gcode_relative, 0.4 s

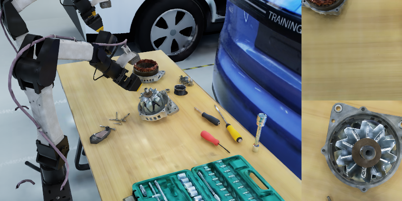R 330 18 178, 70 19 -69, 28 -96 2, 94. L 270 272 321, 49 0 -87, 0 -100 0, 94. Camera 27 -1041 759, 29 80 -52, 94 -34 0

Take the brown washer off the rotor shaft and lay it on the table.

T1 G91 G1 X14.1 Y1.3 Z-5.6 A0.8 B-1.5 C0.4 S80.1
